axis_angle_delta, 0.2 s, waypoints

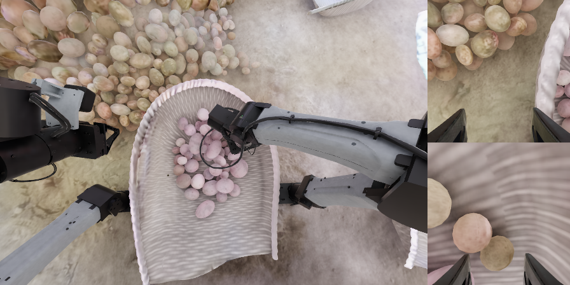R 185 -128 45, 10 -22 -97, 25 -94 24, 42. L 183 255 227, 51 -8 -85, -17 -99 -1, 50. Camera 53 1 573, 25 -4 -97, -4 -100 3

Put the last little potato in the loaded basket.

right position: 0.7 -0.2 -0.2; rotation: -0.60 -0.74 0.30 1.9; gripper: 4.2
left position: 0.0 0.0 0.0; rotation: 0.01 1.00 0.03 0.6
